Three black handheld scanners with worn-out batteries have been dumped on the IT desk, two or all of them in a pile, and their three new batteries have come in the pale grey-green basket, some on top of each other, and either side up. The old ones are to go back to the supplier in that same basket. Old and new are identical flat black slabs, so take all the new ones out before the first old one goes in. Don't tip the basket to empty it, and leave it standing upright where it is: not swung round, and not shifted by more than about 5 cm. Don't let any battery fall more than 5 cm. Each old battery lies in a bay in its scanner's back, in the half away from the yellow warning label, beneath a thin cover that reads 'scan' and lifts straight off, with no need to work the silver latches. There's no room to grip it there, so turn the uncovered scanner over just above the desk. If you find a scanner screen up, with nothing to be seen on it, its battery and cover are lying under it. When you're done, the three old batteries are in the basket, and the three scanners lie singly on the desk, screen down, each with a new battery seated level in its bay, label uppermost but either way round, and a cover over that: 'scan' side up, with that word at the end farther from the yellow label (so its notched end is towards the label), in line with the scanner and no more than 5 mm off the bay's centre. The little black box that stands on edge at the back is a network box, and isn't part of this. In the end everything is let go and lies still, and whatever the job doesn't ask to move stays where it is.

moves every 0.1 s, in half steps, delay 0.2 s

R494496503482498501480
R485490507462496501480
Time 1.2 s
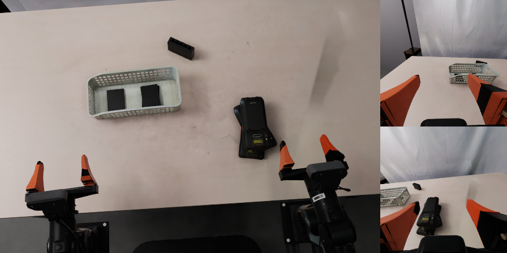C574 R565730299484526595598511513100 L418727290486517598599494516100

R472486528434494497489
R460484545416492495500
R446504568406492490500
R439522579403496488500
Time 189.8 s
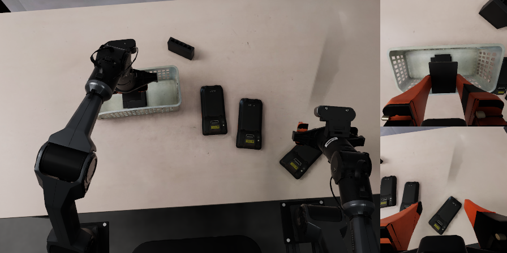C574 R578735311505582557600500491090 L453754345500600507599499512052

L506482502
L506482500
L506482500
L504486500
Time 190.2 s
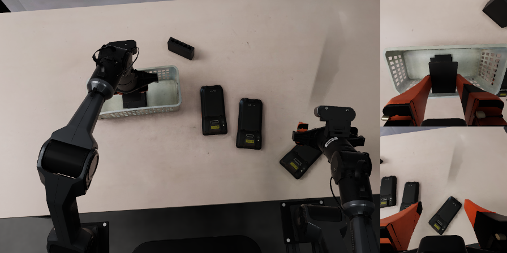C574 R578735311505582557600500491090 L454754345500600507599500513052

L504490500
L502492500
L502494500
L502496500
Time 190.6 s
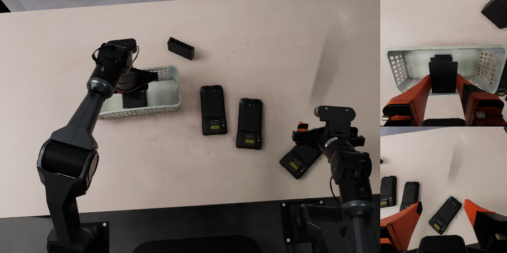C574 R578735311505582557600500491090 L454753345500600506599500513052

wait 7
L502520500496500502490
L504538500492500501490
L502568500488500503490
L502594498486500505490
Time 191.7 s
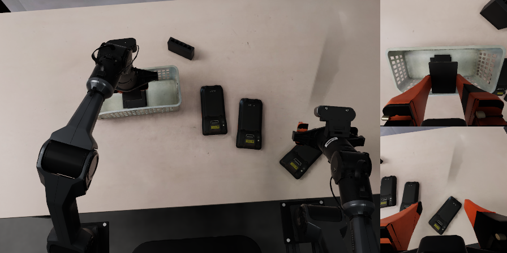C574 R578735311505582557600500491090 L454753346500600506599499513052

L502598498488500503490
L502592500492500501490
L500572500
L500556500
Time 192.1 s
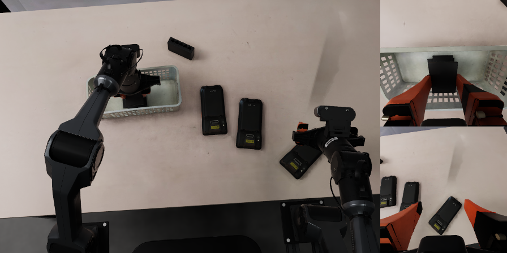C574 R578735311505582557600500491090 L454764345498600500599502514052

L500538498
L500526498
L498520498
L498518496
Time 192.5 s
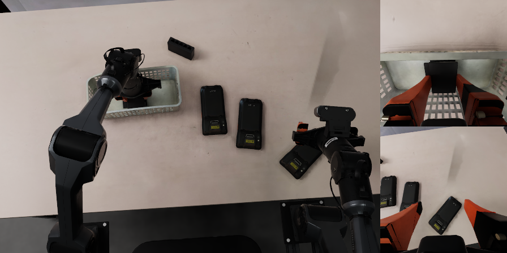C574 R578735311505582557600500491090 L454770345498600499599502514052

L498520496498502502514
L498516496498502502514
L500510498498502502511
L500506498
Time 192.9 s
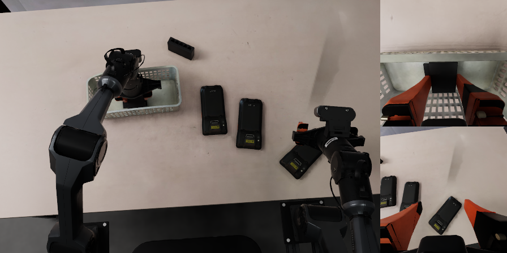C574 R578735311505582557600500491090 L454772345498600499599502514058

hold
hold
L496476500
L494454500502500500500
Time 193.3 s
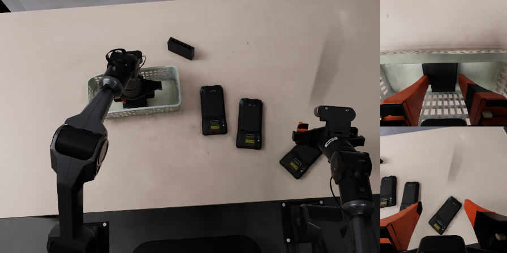C574 R578735311505582557600500491090 L454773345498600498599502514063

L494420500506500499500
L496388502510500497500
L478372494520498496526
L459368487526498496526
L427384464528496496514
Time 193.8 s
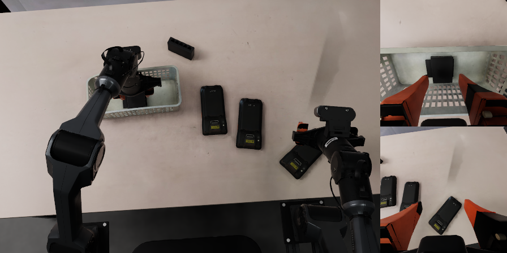C574 R578735311505582557600500491090 L455760345500600503599500513075

L404400448528496498500
L393418435530496500500
L394426427532496503500
L399438413534494505500
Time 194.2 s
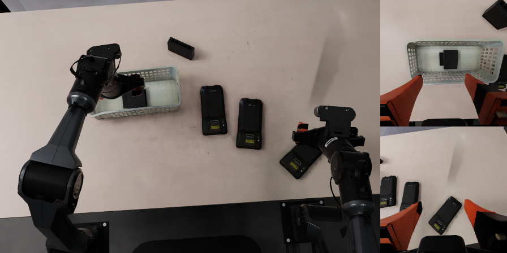C574 R578735311505582557600500491090 L444745338502599515599496515089

L403448406536494505500
L410464394535494509500
L415478389537494511500
L427496388535492515500
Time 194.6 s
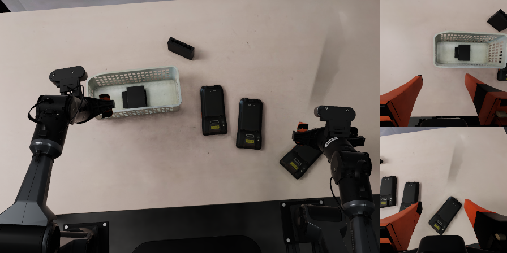C574 R578735311505582557600500491090 L428736322499595532598495518089

L437508390535492517500
L453512416529494514500
L465512441523496514500
L480504472515498509500
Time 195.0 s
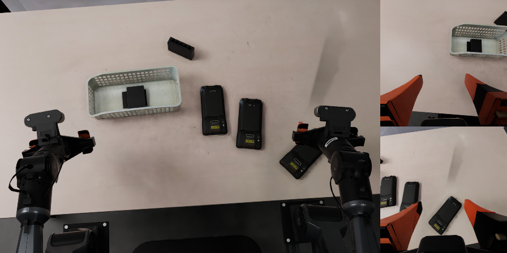C574 R578735311505582557600500491090 L417736303492588547598497521089

L491496491510498505500
L494492501506498502500
L494490503
L496492504
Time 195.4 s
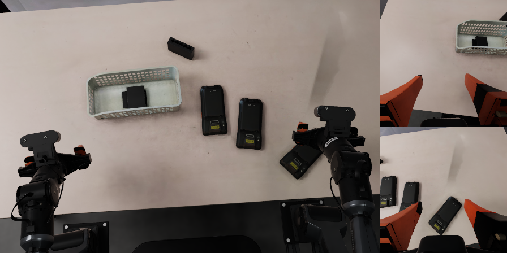C574 R578735311505582557600500491090 L414738297488584553598500522089

L496492504
L496492502
L496494502
L498496502
hold
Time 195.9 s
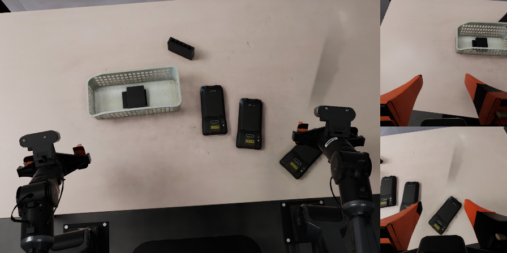C574 R578735311505582557600500491090 L413737298487583554597501522089

hold
hold
hold
hold
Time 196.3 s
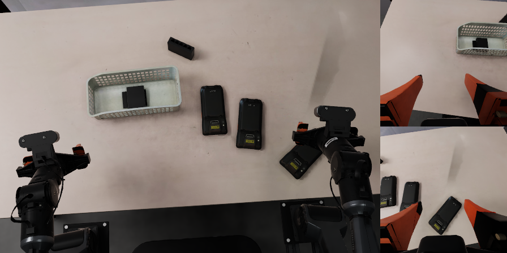C574 R578735311505582557600500491090 L413737297487583554597501523089

hold
hold
hold
hold
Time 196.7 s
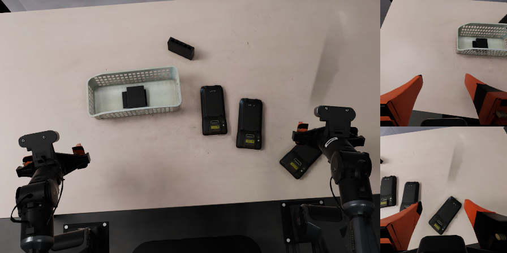C574 R578735311505582557600500491090 L413737298487583554597501523089

hold
hold
hold
hold
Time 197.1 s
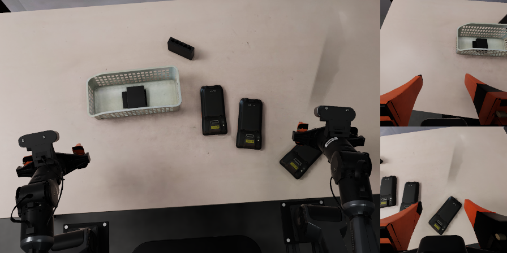C574 R578735311505582557600500491090 L413737298487583554597501523089

done
